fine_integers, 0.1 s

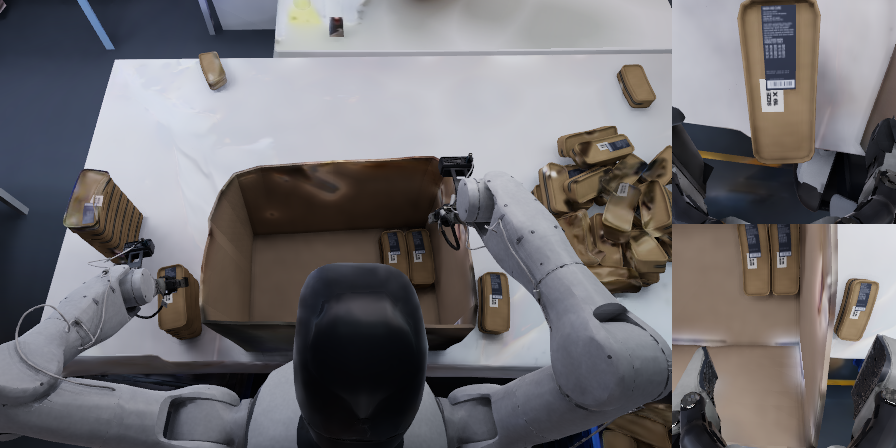R 434 -258 445, 34 0 -94, 2 -100 1, 105. L 354 478 217, 34 6 -94, 19 -98 0, 119. Camera -15 12 1351, 44 0 -90, -1 -100 0
43416,-25837,44451,30908,279,5354,10523,35357,47811,21722,-30514,-2923,-5375,11917

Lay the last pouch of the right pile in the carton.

41697,-32089,44739,30835,-129,5480,11062,35355,47812,21710,-30520,-2938,-5355,11979
